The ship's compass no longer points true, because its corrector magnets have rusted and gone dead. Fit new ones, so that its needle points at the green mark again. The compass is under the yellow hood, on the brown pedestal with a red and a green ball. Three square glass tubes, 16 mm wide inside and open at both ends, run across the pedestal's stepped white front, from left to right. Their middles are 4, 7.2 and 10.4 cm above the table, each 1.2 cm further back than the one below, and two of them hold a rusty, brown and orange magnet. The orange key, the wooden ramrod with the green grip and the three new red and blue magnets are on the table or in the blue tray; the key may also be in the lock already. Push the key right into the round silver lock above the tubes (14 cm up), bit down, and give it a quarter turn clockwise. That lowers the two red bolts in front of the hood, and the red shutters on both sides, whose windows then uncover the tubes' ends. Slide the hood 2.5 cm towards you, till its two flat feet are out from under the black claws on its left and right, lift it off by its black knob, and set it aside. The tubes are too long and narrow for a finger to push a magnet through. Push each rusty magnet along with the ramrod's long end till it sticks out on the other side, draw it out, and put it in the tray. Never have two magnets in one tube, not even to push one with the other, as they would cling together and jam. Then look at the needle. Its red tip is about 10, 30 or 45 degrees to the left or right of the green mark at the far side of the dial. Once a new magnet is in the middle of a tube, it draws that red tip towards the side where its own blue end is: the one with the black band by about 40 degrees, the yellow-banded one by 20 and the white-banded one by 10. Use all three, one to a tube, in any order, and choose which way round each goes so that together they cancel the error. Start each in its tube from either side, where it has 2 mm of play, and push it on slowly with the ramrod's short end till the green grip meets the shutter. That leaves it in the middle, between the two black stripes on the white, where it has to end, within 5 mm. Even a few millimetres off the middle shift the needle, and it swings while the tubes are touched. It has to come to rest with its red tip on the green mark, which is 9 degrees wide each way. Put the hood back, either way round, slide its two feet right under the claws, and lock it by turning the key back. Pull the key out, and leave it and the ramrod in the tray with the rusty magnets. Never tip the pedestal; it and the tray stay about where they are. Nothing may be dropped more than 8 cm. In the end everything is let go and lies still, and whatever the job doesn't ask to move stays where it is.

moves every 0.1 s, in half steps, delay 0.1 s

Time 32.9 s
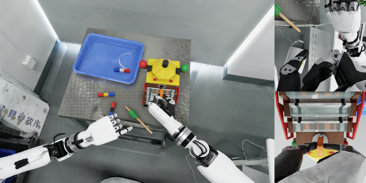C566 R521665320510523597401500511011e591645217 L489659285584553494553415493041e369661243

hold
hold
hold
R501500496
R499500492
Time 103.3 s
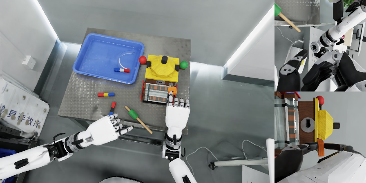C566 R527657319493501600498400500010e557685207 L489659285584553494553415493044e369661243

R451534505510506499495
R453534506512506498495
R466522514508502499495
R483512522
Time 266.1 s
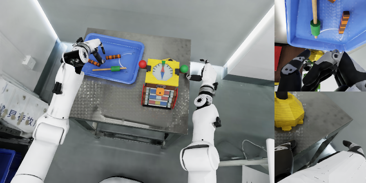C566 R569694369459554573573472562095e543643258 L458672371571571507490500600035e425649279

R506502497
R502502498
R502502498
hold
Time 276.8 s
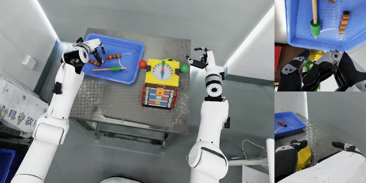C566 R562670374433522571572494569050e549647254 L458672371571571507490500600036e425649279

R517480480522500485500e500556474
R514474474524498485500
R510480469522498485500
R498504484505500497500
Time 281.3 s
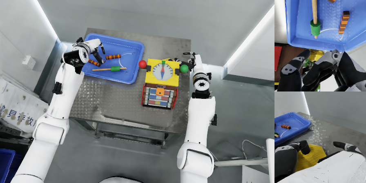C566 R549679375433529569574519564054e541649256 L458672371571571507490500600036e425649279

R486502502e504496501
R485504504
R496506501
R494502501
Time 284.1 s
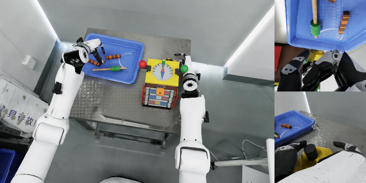C566 R540683377433529569574519564054e539647257 L458672371571571507490500600036e425649279

R498504498
R498504498
hold
hold
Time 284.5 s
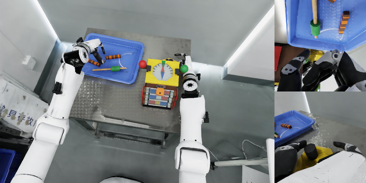C566 R540683377433529569574519564054e539647257 L458672371571571507490500600036e425649279

hold
hold
hold
R504502501
R508502499
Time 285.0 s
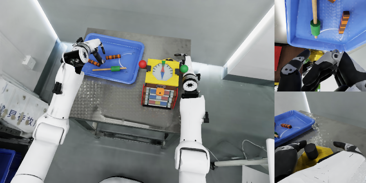C566 R539684376433529568574520564054e539647257 L458672371571571507490500600036e425649279

R512500500
R512496502
R512498500
R512494500502502500500
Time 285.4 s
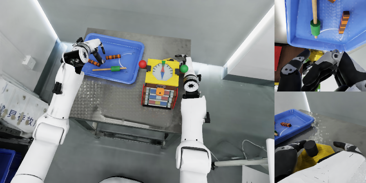C566 R541685376433529568574520564054e539647257 L458672371571571507490500600036e425649279

R514496498
R510504497
R512502498500504500500
R512498498
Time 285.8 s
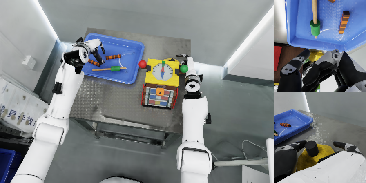C566 R543684376434529569575520563054e540648256 L458672371571571507490500600036e425649279

R514498498500504500500
R512504498
R512500498500504500500
R514500498
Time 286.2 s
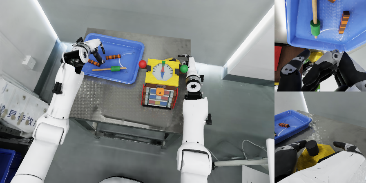C566 R544684376435529570576520562054e540649256 L458672371571571507490500600036e425649279

R514502498500504500500
R512502498
R512500498
R514500498500504500500
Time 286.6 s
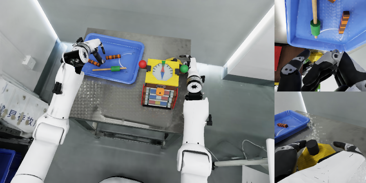C566 R546684375436529571577520561054e541650255 L458672371571571507490500600036e425649279

R516500498
R510500497
R512500498500504502500
R512500498
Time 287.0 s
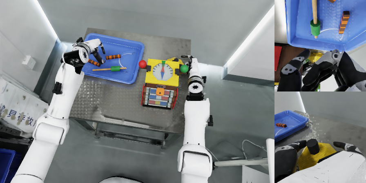C566 R548684375437529572578520560054e541651255 L458672371571571507490500600036e425649279

R514500498500504500500
R512500498
R512500498e515504494
R514500498500504500500e515504494
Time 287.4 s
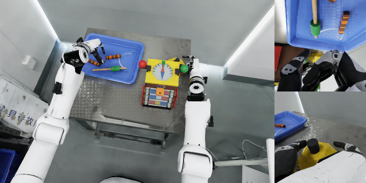C566 R549684375438529573579520559054e542652254 L458672371571571507490500600036e425649279

R525500497500506498500
R516500498
R510502497500504500500
R512500498
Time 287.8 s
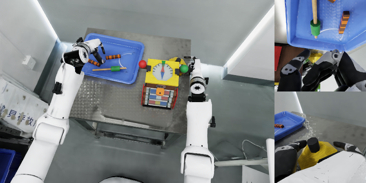C566 R551684374440529575580520557054e543653253 L458672371571571507490500600036e425649279

R515500496
R512500498500504500500
R508500499
hold
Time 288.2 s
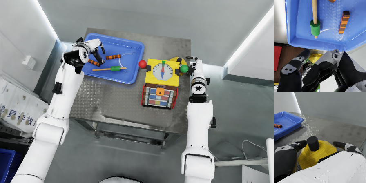C566 R553684374442529576581520555054e544653253 L458672371571571507490500600036e425649279

hold
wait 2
R500494498501494492500
R501490494502488484500
R507488491501484476500
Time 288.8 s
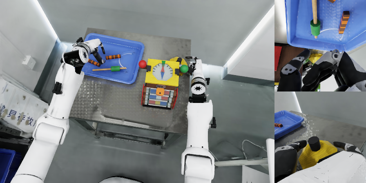C566 R552684374440531574580517557054e545654252 L458672371571571507490500600036e425649279

R510488489502482474500
R509488493503482474500
R509488493503484474500
R505492495501484476496
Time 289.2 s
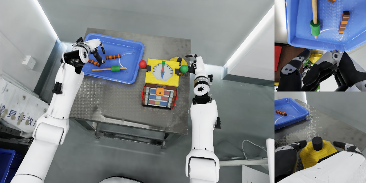C566 R552681372437542566573501569055e549654251 L458672371571571507490500600036e425649279

R502490498501484476500
R500494500501484476500
R498492502503484478500
R498494502503486478500
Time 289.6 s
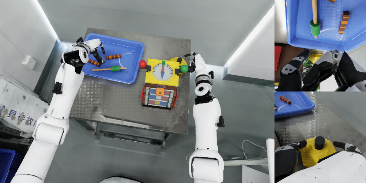C566 R551681371437551559563489577055e551652251 L458672371571571507490500600036e425649279

R495496503503486478500
R495496503502488482495
R498496502502492486495
R498500502502492488500
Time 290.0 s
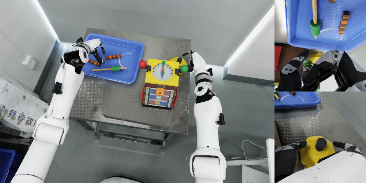C566 R549681372439558554555481581052e551650252 L458672371571571507490500600036e425649279

R498506502501492490500
R502502502499496494500
R500502502
R498504502
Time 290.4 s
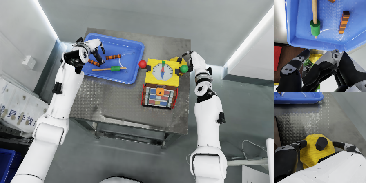C566 R549682372440561552551479583052e551648253 L458672371571571507490500600036e425649279

R498510502
R498510502
hold
hold
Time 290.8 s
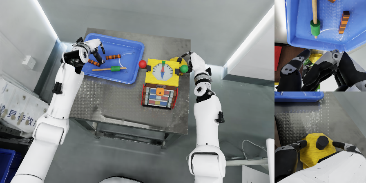C566 R549684372440561552551479583052e550648254 L458672371571571507490500600036e425649279

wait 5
R496498501
R492498501
R494498501
R498504500
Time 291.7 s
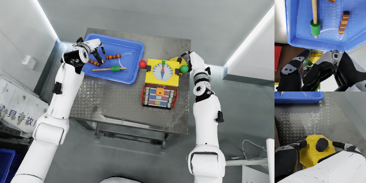C566 R548683372440561552551478583051e549648254 L458672371571571507490500600036e425649279

R500506498500500500460
R500502500500500500460
R500502500500500500479
R500502500500500500484
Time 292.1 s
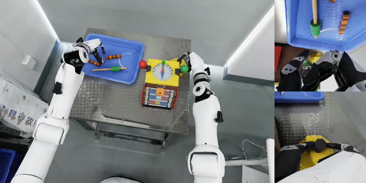C566 R548683372440561552551478583022e549648254 L458672371571571507490500600036e425649279

R500500500500500500484
R500500500500500500484
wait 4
R504468499
R506436499
R510394499
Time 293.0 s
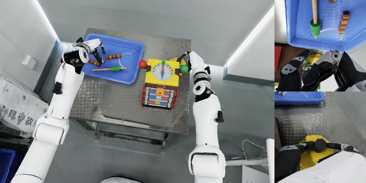C566 R547680372440561551550479584022e551648253 L458672371571571507490500600036e425649279

R510376497502498500490
R508360499
R508354499504496501490
R503352496
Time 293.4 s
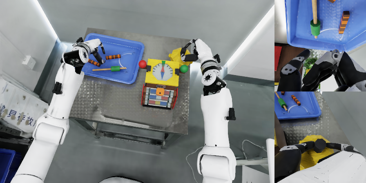C566 R548658371439562550549480585022e556643253 L458672371571571507490500600036e425649279

R501352494504496501490
R476372467504492499490
R458390440504490501490
R441434415502486500490
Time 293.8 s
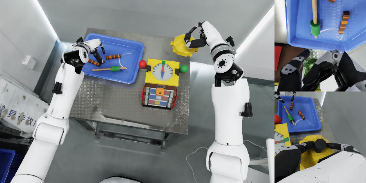C566 R544632367436561548545479587022e560635254 L458672371571571507490500600036e425649279

R439472403500486500490
R435518398500484500490
R437546401500482500490e518580456
R445560414498484500490e507576461
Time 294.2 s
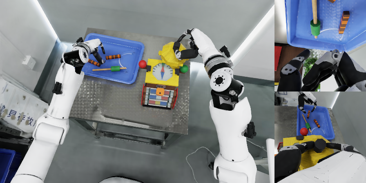C566 R529628345431560540533477591022e566644247 L458672371571571507490500600037e425649279

R449558429496486501490
R471556458496492501490
R492554483
R501536494
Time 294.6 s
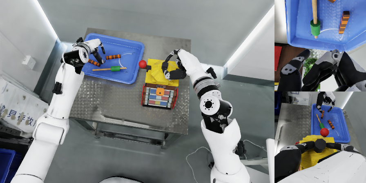C566 R522638336428561535528479594022e567654241 L458672371571571507490500600037e425649279

R501514496
hold
hold
hold
hold
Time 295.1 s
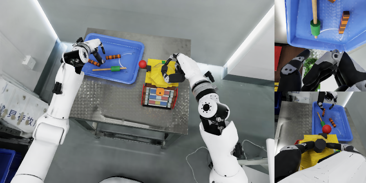C566 R522640336428561535528479594022e567656240 L458672371571571507490500600037e425649279

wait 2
R500502502
R500502502500504500490
R500504502
R498506502500504500490
R499508504
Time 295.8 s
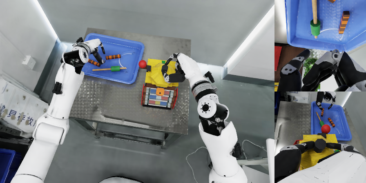C566 R522640336429560536530479593022e567656240 L458672371571571507490500600037e425649279

R498510502500504500490e484516502
R498512502e482518500
R494514499
R496510499
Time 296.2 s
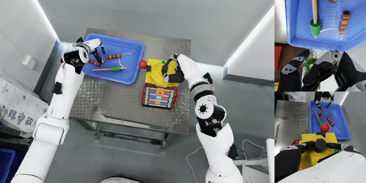C566 R522642336430560538531478592022e565658240 L458672371571571507490500600037e425649279

R500504500
R500500500
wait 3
R500500500500500500523
R500500500500500500523
R500500500500500500517
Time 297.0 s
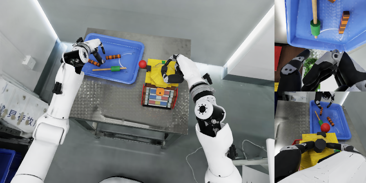C566 R522642336430560538531478592031e564659240 L458672371571571507490500600037e425649279

R500500500500500500505
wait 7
R504500503
R507500505
R509500505
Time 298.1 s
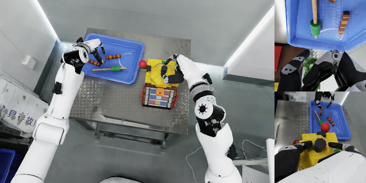C566 R522642337430560538531479593033e564659240 L458672371571571507490500600037e425649279

R508498503
R505498507
R503498510e487504506
R502496512e483504508
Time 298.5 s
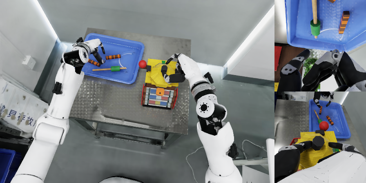C566 R524642338430561538532478592033e564659240 L458672371571571507490500600037e425649279

R495500507
R497500508
R501498510
R502496512
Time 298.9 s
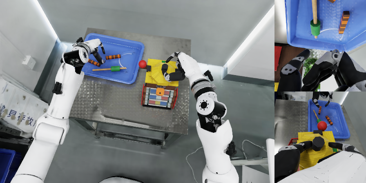C566 R524643340430561538531479593033e562659241 L458672371571571507490500600037e425649279

R501496508
R501496508
R501498510
R500498512e487502508
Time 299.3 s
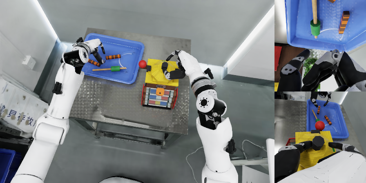C566 R524643341430561538532479592033e562658242 L458672371571571507490500600037e425649279

R499498508e485504506
R497500508
R499500510
R501498508
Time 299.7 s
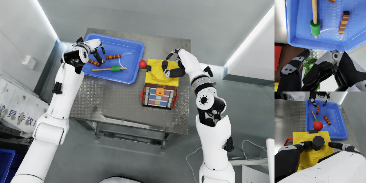C566 R524643343430561538531479593033e560658243 L458672371571571507490500600037e425649279

R499496504
R500496502
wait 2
R500470498
R499444494
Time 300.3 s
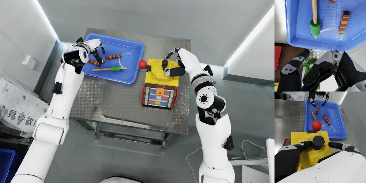C566 R524642344430560537531479593033e560657244 L458672371571571507490500600037e425649279

R499434490505500497500
R500440486507502495500
R499468464514506488500
R495488445521506483500
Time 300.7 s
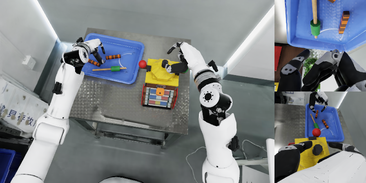C566 R524630340433561542532473591033e561656244 L458672371571571507490500600037e425649279

R491532434528510473500e502576442
R493560432535514466500e493600420
R478594437535512464500
R483610447535512464500
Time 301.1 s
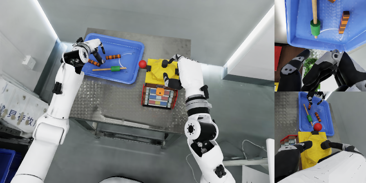C566 R523634329450561562531446578033e562666234 L458672371571571507490500600037e425649279

R487600434535514464500
R487584416535514464500e476580364
R487578416535514464500e472566363
R482592421533514468500
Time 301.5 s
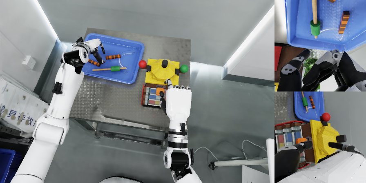C566 R519649314476546586517415550033e558683209 L458672371571571507490500600037e425649279

R490598454526512471500
R498602484522512475500
R504566517510508485500
R503534535
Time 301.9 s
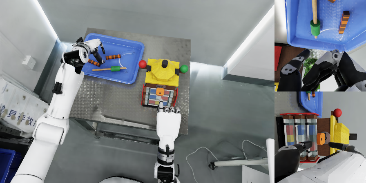C566 R518665310490534594505406534033e554689196 L458672371571571507490500600037e425649279

R502502527
R501496510
hold
hold
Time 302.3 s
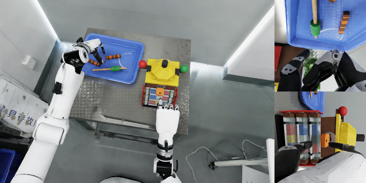C566 R519665313490534594505406534033e553689198 L458672371571571507490500600037e425649279

hold
R502500514
R504498529
R504494533
R502492531
R502494527
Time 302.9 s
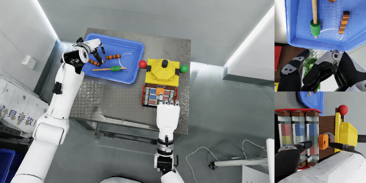C566 R520665319490534593505406535033e552689202 L458672371571571507490500600037e425649279

R503496525
R500496514
R499496506
R500498502502500500463
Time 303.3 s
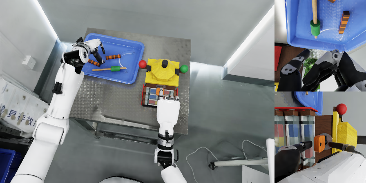C566 R520664322490534594505406534033e552688204 L458672371571571507490500600037e425649279

R500500500502500498463
R500502500500500500489
R500502500500500500493
R500502500500500500493
